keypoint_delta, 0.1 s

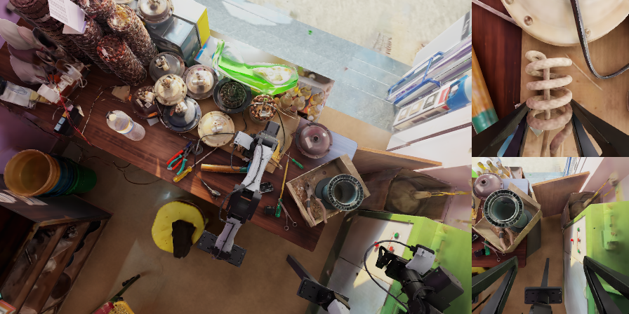R 527 893 -193, 20 88 44, 91 0 -41, 98. L 49 1162 220, -38 91 15, 39 1 92, 57. Camera 1196, 0 99 15, 100 0 0

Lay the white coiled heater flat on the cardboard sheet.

R500500500 L500500500486500468514501532
